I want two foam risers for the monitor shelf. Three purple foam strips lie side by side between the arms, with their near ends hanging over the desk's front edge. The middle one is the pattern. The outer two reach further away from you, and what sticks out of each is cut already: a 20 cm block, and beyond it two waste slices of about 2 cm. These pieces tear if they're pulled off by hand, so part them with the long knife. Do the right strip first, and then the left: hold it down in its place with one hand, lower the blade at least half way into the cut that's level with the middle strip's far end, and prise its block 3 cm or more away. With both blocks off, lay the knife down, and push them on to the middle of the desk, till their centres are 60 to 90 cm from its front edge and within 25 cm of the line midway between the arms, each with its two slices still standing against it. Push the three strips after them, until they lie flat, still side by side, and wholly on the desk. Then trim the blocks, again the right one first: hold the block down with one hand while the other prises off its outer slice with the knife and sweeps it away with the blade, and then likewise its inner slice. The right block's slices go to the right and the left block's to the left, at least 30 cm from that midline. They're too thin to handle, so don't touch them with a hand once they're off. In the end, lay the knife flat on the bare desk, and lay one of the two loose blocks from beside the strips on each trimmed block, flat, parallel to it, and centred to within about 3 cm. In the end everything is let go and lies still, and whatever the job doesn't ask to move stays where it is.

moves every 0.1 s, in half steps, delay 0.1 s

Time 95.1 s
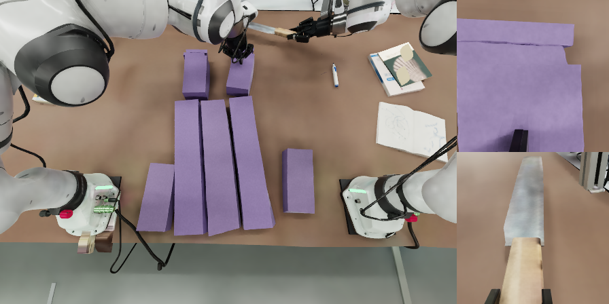C574 R576660445416547527531500595035e626557331 L519658403526596512595476481000e430553310

L506520488496502495500
L506520488496502495500
L506520488496502495500
L506520488496502495500
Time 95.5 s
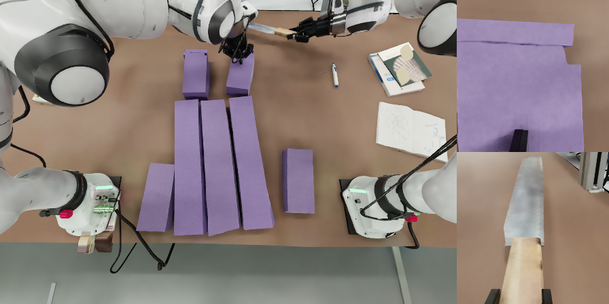C574 R576660446416547527530500595035e626557332 L519658403526596512595476481000e430553310

L506520488496502495500
R506488495491498502490 L506520488496502495500
R513476490484498502490 L506520488496502495500
R525452483470496503490 L503520488496502495500
R534432479458496502490 L503520488496502495500
R541414471448496502490 L503520488496502495500
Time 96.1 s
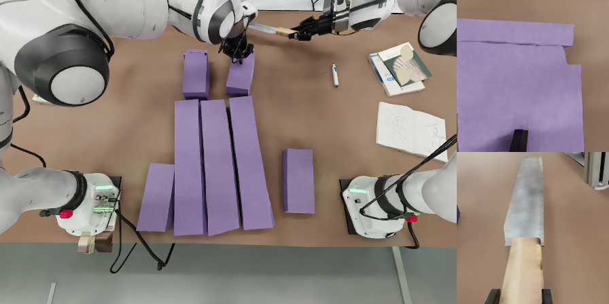C574 R579656444415549519528511595035e628557332 L519658403526596512595476481000e430553310

R544402466442498504490 L505520486496502495500
R547406459439500507490 L503520488496502495500
R544416453439500507490 L503520488496502495500
R544436449438502508490 L503520488496502495500
